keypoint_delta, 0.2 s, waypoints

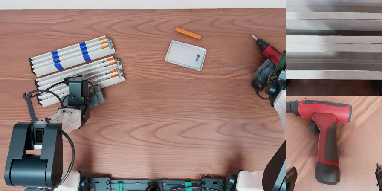R 434 781 348, 41 76 51, 74 6 -67, 87. L -267 885 325, -19 81 56, 95 0 32, 90. Camera 900, -4 94 34, 100 4 0

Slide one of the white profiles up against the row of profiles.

R500500500497499503503500497 L492491528495496504503497508
